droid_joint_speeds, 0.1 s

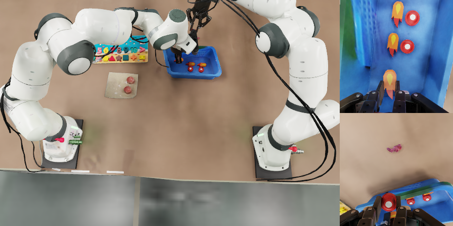R joints 23 46 8 -71 16 101 47, 554 -125 133, -41 20 -89, -41 -91 -2, 29. L joints -49 39 -7 -94 7 136 24, 406 -44 69, 2 -4 -100, -99 -14 -1, 21. Camera -255 -27 1190, 30 1 -95, 4 -100 0

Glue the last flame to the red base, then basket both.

[0.05, 0.26, -0.08, 0.52, -0.29, -0.20, -0.22, 0.99, 0.06, 0.28, -0.07, 0.31, 0.08, -0.19, 0.44, 1.00]
